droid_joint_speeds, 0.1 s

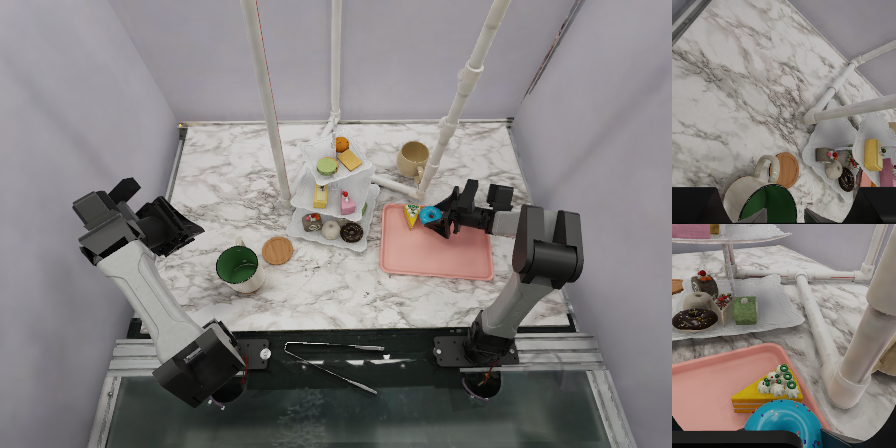R joints -13 105 44 8 -65 -51, 368 -245 33, 45 83 -34, 88 -47 3, 59. L joints 40 61 69 -70 38 -2, 210 344 243, 68 -23 -69, 31 -77 56, 32. Camera -167 42 961, 49 -1 -87, -1 -100 0

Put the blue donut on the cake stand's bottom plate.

[0.01, -0.52, 0.00, -0.77, 0.12, 0.25, 0.33, 0.00, 0.00, 0.00, 0.00, 0.00, 0.00, 0.56]
